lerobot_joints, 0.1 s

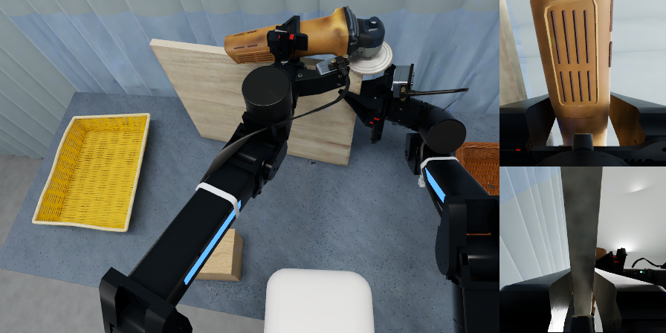R joints 2 157 120 92 -66 50, 577 -78 309, 24 91 34, -97 25 1, 17. L joints -25 119 105 17 -14 92, 601 11 436, 98 -19 1, -2 -5 100, 49. Camera 139 -18 881, 43 18 -88, 6 -98 -17
{"right_j1.pos": 1.5, "right_j2.pos": 157.3, "right_j3.pos": 119.8, "right_j4.pos": 91.8, "right_j5.pos": -65.6, "right_j6.pos": 50.1, "right_grip.pos": 20, "left_j1.pos": -25.3, "left_j2.pos": 119.1, "left_j3.pos": 105.0, "left_j4.pos": 16.6, "left_j5.pos": -14.0, "left_j6.pos": 92.3, "left_grip.pos": 59}

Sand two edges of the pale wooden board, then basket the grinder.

{"right_j1.pos": 1.5, "right_j2.pos": 157.2, "right_j3.pos": 119.7, "right_j4.pos": 92.2, "right_j5.pos": -65.2, "right_j6.pos": 50.8, "right_grip.pos": 0, "left_j1.pos": -27.3, "left_j2.pos": 120.3, "left_j3.pos": 107.2, "left_j4.pos": 15.6, "left_j5.pos": -22.5, "left_j6.pos": 92.4, "left_grip.pos": 7}
